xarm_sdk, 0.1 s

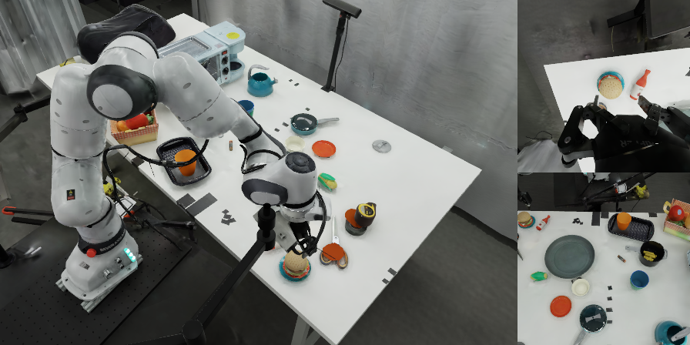R 298 -445 117, 0 -3 -100, 28 96 -3, 88. Camera -273 -717 1110, 56 39 -74, 57 -82 0
arm.set_servo_cartesian([298.3, -444.9, 117.4, -178.5, 0.4, 163.6])
arm.set_gripper_position(850)

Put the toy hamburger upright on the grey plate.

arm.set_servo_cartesian([299.5, -455.1, 96.5, -179.8, 0.0, 164.0])
arm.set_gripper_position(847)
